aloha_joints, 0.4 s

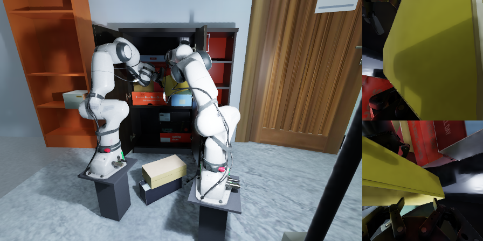R joints 58 37 -47 -67 33 139 -81, 780 98 808, 66 28 -70, 73 -4 68, 80. L joints 18 14 -22 -104 -68 149 150, 764 204 713, 64 -57 -52, -68 -9 -73, 1. Camera -730 -333 921, 91 26 -33, 27 -96 1
[0.318, 0.245, -0.377, -1.820, -1.189, 2.597, 2.626, 0.01, 1.020, 0.646, -0.822, -1.168, 0.578, 2.422, -1.418, 0.89]

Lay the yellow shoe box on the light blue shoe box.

[0.319, 0.251, -0.376, -1.781, -1.190, 2.588, 2.620, 0.00, 1.016, 0.645, -0.819, -1.189, 0.575, 2.404, -1.415, 0.89]
